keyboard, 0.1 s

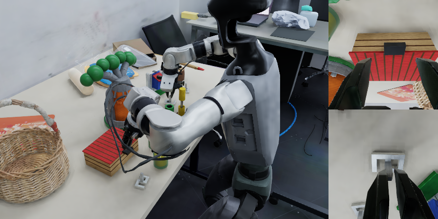R 29 573 977, 0 100 1, -98 -1 21, 8. L -91 519 616, -29 94 19, -51 1 -86, 51. Camera 609, 0 55 84, 100 -1 0

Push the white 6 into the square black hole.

R> a1 r11 x8 L> a1 r2 w11 i5 q2 l2
